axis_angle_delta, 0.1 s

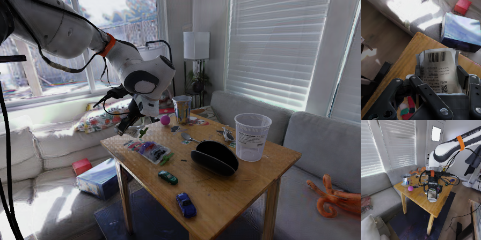R 480 228 50, -27 55 -79, 89 46 1, 61. Camera 127 -465 400, 64 66 -39, 71 -71 -3

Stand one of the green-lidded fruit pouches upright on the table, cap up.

position: -0.2 0.5 0.9; rotation: 0.16 0.91 -0.39 1.2; gripper: 2.1
